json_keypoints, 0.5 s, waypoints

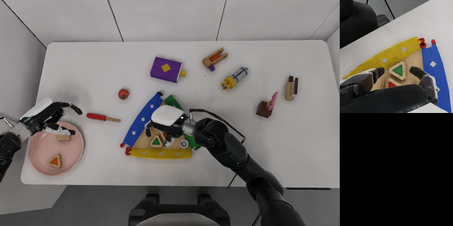R 316 58 66, -43 29 -86, 56 83 0, 50, tips -13 117 172, -10 190 169, -14 119 104, -35 126 109, -55 129 107. L 372 325 115, -18 -64 -75, 98 -18 -7, 56, tips 4 111 177, 2 190 172, 10 120 106, 31 124 110, 49 127 105. Camera 150 -7 849, 32 2 -95, -2 -100 -3
{"right": {"points": [367.4, 23.7, 169.4, 296.6, 29.0, 66.5, 335.7, 86.9, 66.3], "thumb": [-13.1, 116.8, 172.4], "index": [-10.5, 189.6, 169.2], "middle": [-13.7, 119.1, 104.2], "ring": [-34.7, 125.6, 109.1], "little": [-54.6, 129.3, 106.5]}, "left": {"points": [392.9, 401.3, 204.7, 409.2, 317.9, 111.8, 334.3, 331.9, 117.5], "thumb": [3.7, 111.3, 176.6], "index": [1.9, 190.3, 172.4], "middle": [10.4, 120.4, 106.5], "ring": [30.7, 123.8, 110.2], "little": [48.7, 127.5, 104.9]}}

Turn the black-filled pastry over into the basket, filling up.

{"right": {"points": [367.3, 24.0, 169.5, 294.8, 26.4, 66.5, 337.6, 89.8, 66.2], "thumb": [-13.1, 117.5, 172.3], "index": [-10.4, 189.0, 169.1]}, "left": {"points": [360.7, 430.1, 193.2, 388.7, 381.6, 81.4, 318.6, 384.7, 84.6], "index": [1.7, 188.1, 172.4]}}
